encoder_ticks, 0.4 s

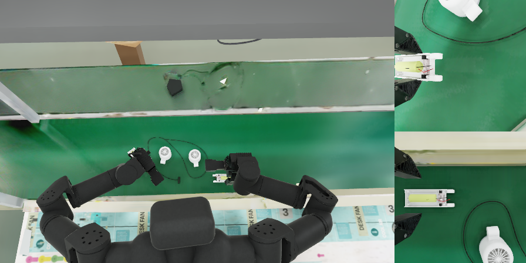R joints -38 -57 67 -132 20 68 73, 334 -196 73, 0 9 -100, 100 1 0, 56. L joints -46 48 -76 -113 -63 14 -89, 424 219 66, 31 29 -91, -63 77 3, 37. Camera 25 -32 1353, 38 -3 -92, -3 -100 1
1616,1398,2809,547,2278,2827,2879,56,1527,2599,1186,763,1327,2206,1040,37

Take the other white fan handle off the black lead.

1616,1398,2809,547,2278,2827,2879,56,1662,2640,1185,724,1174,2456,975,0
